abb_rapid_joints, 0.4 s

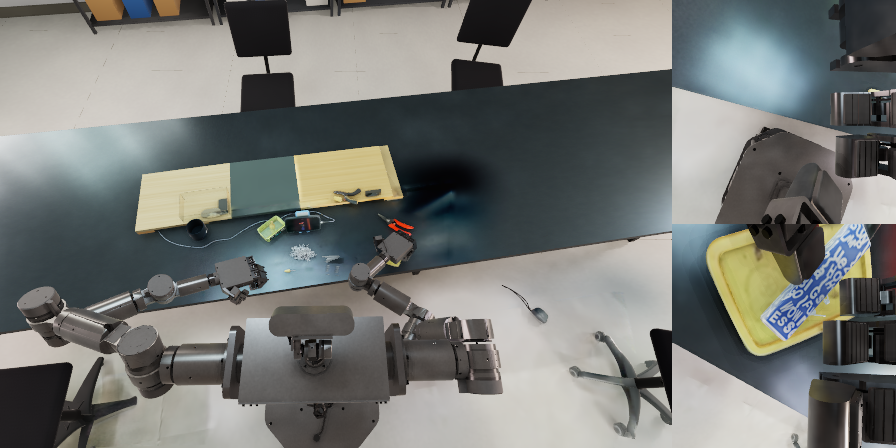R joints -82 108 -145 72 92 104 74, 475 -320 19, 6 -12 -99, -24 96 -13, 13, tips -59 -75 129, -63 -102 126, -32 -97 102, -5 -90 64. L joints -151 -20 -2 126 35 8 81, 281 248 130, -29 4 -96, 74 -62 -25, 10, tips -58 97 113, -55 109 109, -31 132 119, -11 105 32. Camera -94 -28 1317, 47 -3 -88, -2 -100 2
T_ROB_R: MoveAbsJ [-81.7,107.6,-144.9,71.9,91.8,103.9,74.2], vmax, fine, tool0;
T_ROB_R: g_MoveTo 13.3;
T_ROB_R: Set_thumb [-59.4,-75.1,129.1];
T_ROB_R: Set_index [-63.1,-102.4,126.5];
T_ROB_R: Set_middle [-32.1,-97.5,102.1];
T_ROB_R: Set_ring [-5.5,-90.0,64.3];
T_ROB_L: MoveAbsJ [-151.1,-19.8,-2.0,126.0,34.6,7.9,81.0], vmax, fine, tool0;
T_ROB_L: g_MoveTo 9.6;
T_ROB_L: Set_thumb [-57.5,96.7,112.6];
T_ROB_L: Set_index [-54.9,109.2,108.7];
T_ROB_L: Set_middle [-30.5,131.7,118.8];
T_ROB_L: Set_ring [-10.9,104.5,32.4];

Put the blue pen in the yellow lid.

T_ROB_R: MoveAbsJ [-81.7,107.8,-144.4,71.2,91.8,103.4,74.7], vmax, fine, tool0;
T_ROB_R: g_MoveTo 10.4;
T_ROB_R: Set_thumb [-59.6,-74.9,129.3];
T_ROB_R: Set_index [-63.0,-102.2,126.3];
T_ROB_R: Set_middle [-32.1,-97.3,101.8];
T_ROB_R: Set_ring [-5.5,-89.9,63.9];
T_ROB_L: g_MoveTo 10.0;
T_ROB_L: Set_thumb [-57.4,97.2,111.7];
T_ROB_L: Set_index [-55.0,109.3,108.8];
T_ROB_L: Set_middle [-30.5,131.5,118.7];
T_ROB_L: Set_ring [-11.0,104.6,32.2];
